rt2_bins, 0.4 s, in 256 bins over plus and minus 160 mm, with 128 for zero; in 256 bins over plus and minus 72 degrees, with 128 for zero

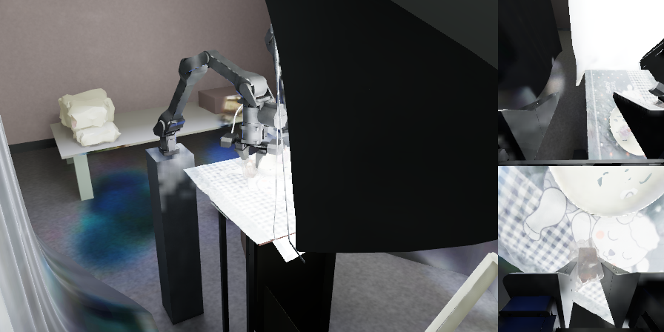R 394 -122 64, -2 -1 -100, 75 66 -2, 22. L 355 250 295, 79 -1 -61, -1 -100 2, 86. Camera 1393 -681 570, -80 44 -40, 48 88 0

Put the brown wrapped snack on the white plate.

0 129 128 138 128 128 128 202 128 128 128 128 128 128 0
